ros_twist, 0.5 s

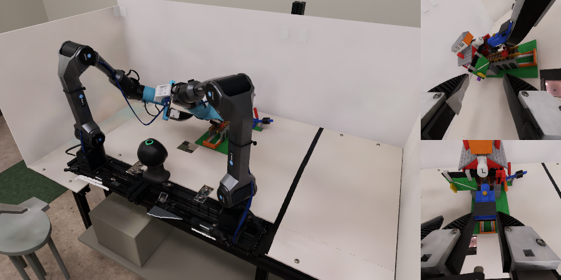R 303 -44 265, 71 -3 -70, -3 -100 1, 40. L 344 83 269, 56 -74 -36, -73 -25 -63, 69. Camera -543 -509 840, 71 40 -57, 49 -87 0

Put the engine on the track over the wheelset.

right_twist: {linear: {x: 0.001, y: 0.000, z: -0.002}, angular: {x: 0.00, y: 0.01, z: 0.00}}
right_gripper: {position: 0.000}
left_twist: {linear: {x: 0.000, y: 0.000, z: 0.000}, angular: {x: 0.00, y: 0.00, z: 0.00}}
left_gripper: {position: 0.070}
